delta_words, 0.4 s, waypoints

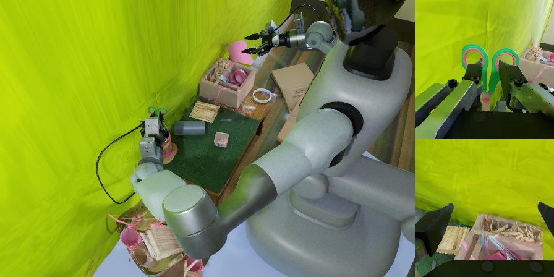R 146 755 1123, -94 28 20, 20 -1 98, 92. L -181 804 782, -3 9 100, 100 1 3, 19. Camera 1042, 0 77 64, 100 0 0

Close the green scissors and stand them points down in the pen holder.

L left 3 down 2 tipaway 0 close 15
